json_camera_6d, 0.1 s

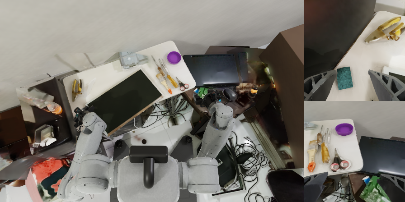R 290 -49 1234, -22 -53 82, 97 -22 12, 79. L -428 73 1268, -58 -17 80, 61 -74 28, 48. Camera 1272, 0 -35 -94
{"right": {"position": [0.290, -0.049, 1.234], "rotation": [-0.117, -0.817, -0.565, 0.968, -0.222, 0.120], "gripper": 0.079}, "left": {"position": [-0.428, 0.073, 1.268], "rotation": [-0.547, -0.648, -0.530, 0.606, -0.743, 0.283], "gripper": 0.048}}

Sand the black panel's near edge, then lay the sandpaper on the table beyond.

{"right": {"position": [0.290, -0.049, 1.234], "rotation": [-0.117, -0.817, -0.565, 0.968, -0.222, 0.120], "gripper": 0.079}, "left": {"position": [-0.432, 0.076, 1.271], "rotation": [-0.553, -0.639, -0.535, 0.593, -0.752, 0.286], "gripper": 0.043}}
